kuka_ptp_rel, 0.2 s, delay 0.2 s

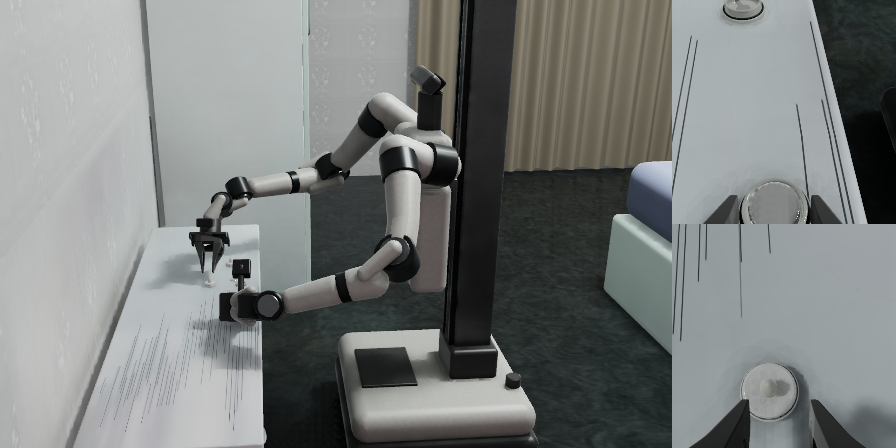R joints -32 24 -30 -83 -1 19 -69, 594 -24 40, 4 72 -69, 100 -6 0, 24. L joints -15 49 -22 -87 22 -13 -78, 494 155 12, -4 -89 -45, -100 5 0, 28. Torso joints 243. Base. Camera 410 1812 826, -8 -94 -34, -100 8 0

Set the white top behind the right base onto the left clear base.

R: PTP_REL {A1 0.00, A2 -0.20, A3 -0.08, A4 0.12, A5 -0.05, A6 -0.19, A7 0.14}
R: GRIP(23.1)
L: GRIP(23.1)
